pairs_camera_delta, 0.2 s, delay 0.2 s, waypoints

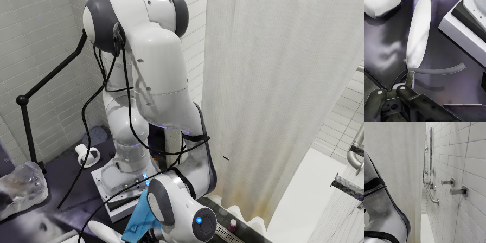R -122 331 885, -51 32 80, 35 -77 53, 84. Camera 1370, 0 -72 -70

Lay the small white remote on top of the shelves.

position x=-45 y=+12 z=+3 rotation rx=-5.3 ry=+1.1 rz=+4.6 grip=-1
